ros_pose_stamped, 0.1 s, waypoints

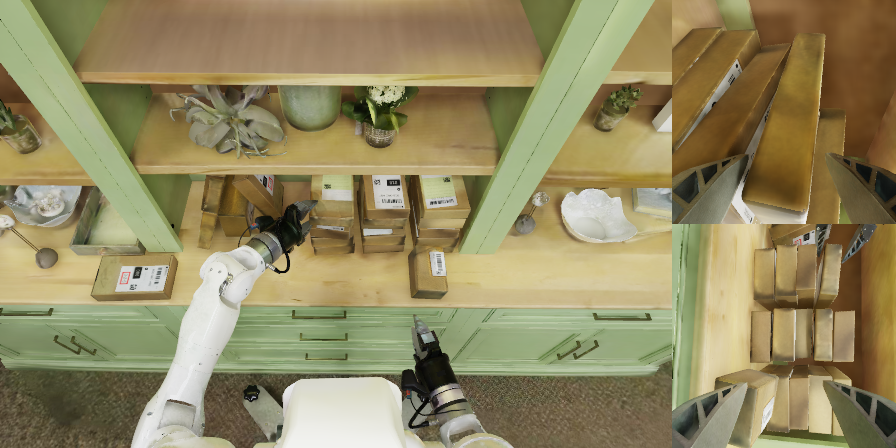R 335 -185 117, 96 25 -15, 14 4 99, 57. L 614 64 184, 76 -59 -28, 24 -15 96, 56. Camera -3 3 1085, 54 0 -84, -1 -100 -1
right_pose: {position: {x: 0.3352, y: -0.1852, z: 0.1173}, orientation: {x: 0.460, y: 0.601, z: 0.516, w: 0.400}}
right_gripper: {position: 0.0570}
left_pose: {position: {x: 0.6143, y: 0.0642, z: 0.1835}, orientation: {x: 0.713, y: 0.364, z: 0.253, w: 0.543}}
left_gripper: {position: 0.0559}

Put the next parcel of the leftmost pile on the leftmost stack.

right_pose: {position: {x: 0.3351, y: -0.1851, z: 0.1169}, orientation: {x: 0.462, y: 0.599, z: 0.518, w: 0.399}}
left_pose: {position: {x: 0.6115, y: 0.0672, z: 0.1879}, orientation: {x: 0.739, y: 0.363, z: 0.248, w: 0.510}}
left_gripper: {position: 0.0570}
